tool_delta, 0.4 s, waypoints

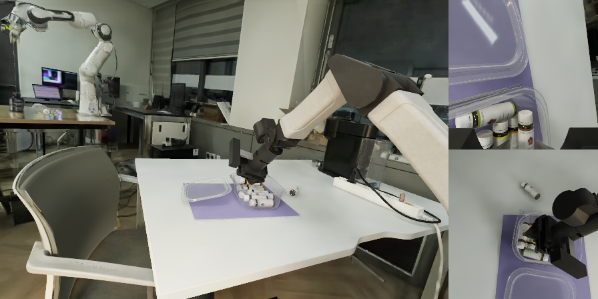R 131 246 751, -36 70 62, -4 -67 74, 33. Camera 307, 2 20 98, 99 -12 0

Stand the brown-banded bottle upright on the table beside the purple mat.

R501501516501504497501
